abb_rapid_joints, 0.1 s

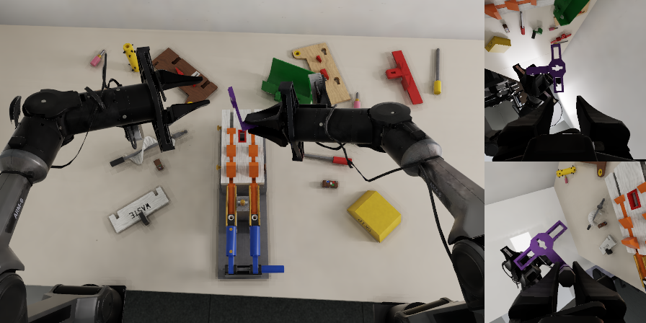R joints 19 95 -60 90 58 -9, 314 11 247, 14 94 -31, -38 -24 -90, 16. L joints -2 81 -58 -82 63 -53, 326 106 319, 40 -87 -27, 88 28 39, 31. Camera -3 12 840, 38 3 -93, 5 -100 -1
T_ROB_R: MoveAbsJ [18.9,95.2,-60.3,89.6,58.2,-8.5], vmax, fine, tool0;
T_ROB_R: g_MoveTo 15.7;
T_ROB_L: MoveAbsJ [-2.3,80.6,-57.6,-81.6,63.1,-53.1], vmax, fine, tool0;
T_ROB_L: g_MoveTo 31.1;

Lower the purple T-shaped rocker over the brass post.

T_ROB_R: MoveAbsJ [22.8,92.2,-60.2,77.9,56.1,-5.3], vmax, fine, tool0;
T_ROB_R: g_MoveTo 0.4;
T_ROB_L: MoveAbsJ [-0.4,76.5,-56.7,-74.6,63.3,-46.1], vmax, fine, tool0;
T_ROB_L: g_MoveTo 31.6;
